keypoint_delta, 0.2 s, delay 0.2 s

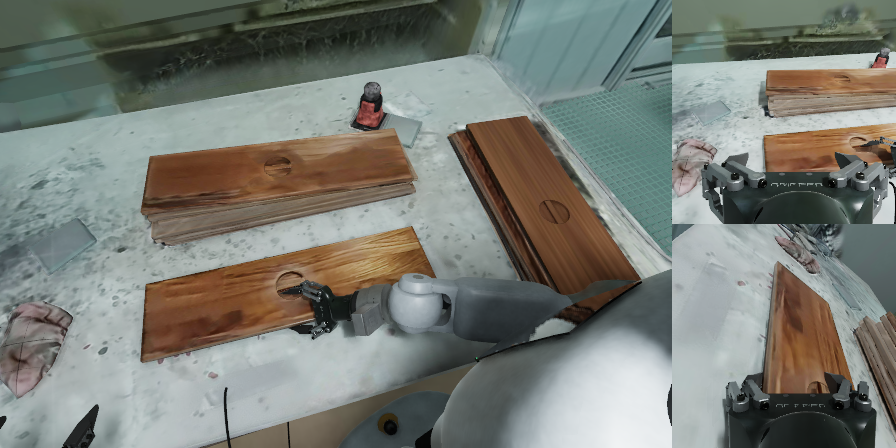R -112 781 297, -86 49 16, -20 -60 78, 75. L -329 473 62, -8 58 81, 99 -1 11, 102. Camera 809, -1 83 56, 100 1 0

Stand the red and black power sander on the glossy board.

R507485475500499500501508495 L500500500504500501496500499
